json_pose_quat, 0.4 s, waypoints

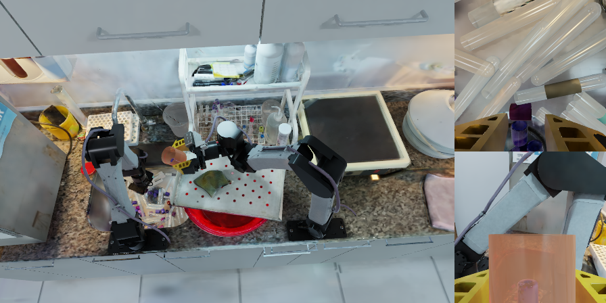R 195 145 235, -17 99 0, 98 17 9, 50. L 276 369 -173, 8 17 -98, 90 -43 0, 26. Camera -197 -5 967, 48 -1 -88, -6 -100 -2
{"right": {"position": [0.195, 0.145, 0.235], "rotation": [0.518, -0.432, -0.562, -0.479], "gripper": 0.050}, "left": {"position": [0.276, 0.369, -0.173], "rotation": [0.050, -0.841, -0.533, -0.077], "gripper": 0.026}}

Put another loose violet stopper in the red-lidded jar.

{"right": {"rotation": [0.518, -0.433, -0.562, -0.479], "gripper": 0.030}, "left": {"position": [0.265, 0.363, -0.185], "rotation": [0.042, -0.896, -0.436, -0.070]}}
